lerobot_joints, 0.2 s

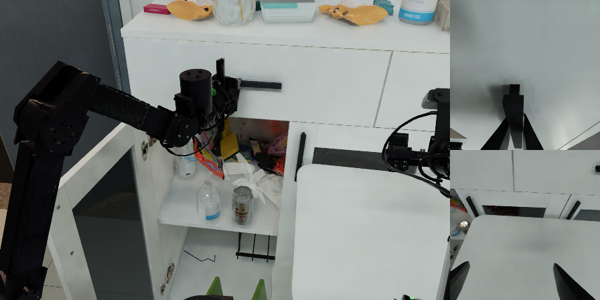R joints -25 35 49 -43 -20 -11, 241 -347 227, 86 -3 -51, -4 -100 0, 88. L joints -36 114 77 40 -13 -88, 519 -9 211, 93 -38 -1, 1 -1 100, 13. Camera -338 -70 609, 82 9 -56, 11 -99 0
{"right_j1.pos": -24.6, "right_j2.pos": 34.7, "right_j3.pos": 48.6, "right_j4.pos": -43.1, "right_j5.pos": -19.8, "right_j6.pos": -10.6, "right_grip.pos": 100, "left_j1.pos": -36.0, "left_j2.pos": 114.3, "left_j3.pos": 76.9, "left_j4.pos": 39.7, "left_j5.pos": -12.6, "left_j6.pos": -88.1, "left_grip.pos": 15}

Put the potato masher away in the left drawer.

{"right_j1.pos": -24.6, "right_j2.pos": 34.7, "right_j3.pos": 48.6, "right_j4.pos": -43.1, "right_j5.pos": -19.8, "right_j6.pos": -10.6, "right_grip.pos": 100, "left_j1.pos": -36.0, "left_j2.pos": 114.4, "left_j3.pos": 77.3, "left_j4.pos": 39.5, "left_j5.pos": -12.5, "left_j6.pos": -88.2, "left_grip.pos": 57}
